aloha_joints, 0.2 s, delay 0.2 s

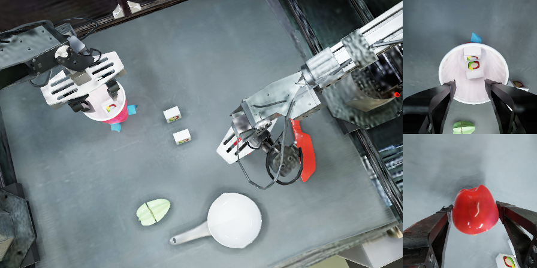R joints 2 7 32 3 51 -112, -15 -139 40, -4 -2 -100, -38 92 0, 54. L joints 27 10 10 0 70 -73, 166 121 113, -1 2 -100, 14 -99 -3, 41. Camera -117 0 724, 22 -8 -97, -37 -93 0
[0.469, 0.181, 0.172, 0.005, 1.215, -1.266, 0.68, 0.029, 0.129, 0.557, 0.055, 0.887, -1.954, 0.88]

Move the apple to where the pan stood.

[0.471, -0.128, 0.323, 0.004, 1.348, -1.263, 1.00, -0.286, -0.047, 0.692, 0.046, 0.920, -2.067, 0.66]
